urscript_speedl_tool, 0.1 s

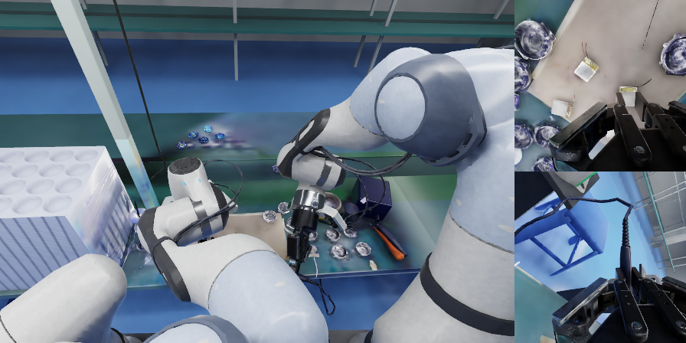R 121 652 283, -26 40 -88, -47 -85 -24, 16. L -143 720 397, 0 100 1, 70 1 -72, 20. Camera 742, 3 70 71, 100 -4 0

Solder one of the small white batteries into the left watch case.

speedl(in_tool([0.000, 0.000, 0.000, 0.00, 0.00, 0.00]), a=5) # right
rq_move(255) # right
speedl(in_tool([0.052, 0.031, -0.025, -0.01, 0.02, 0.35]), a=5) # left
rq_move(255) # left
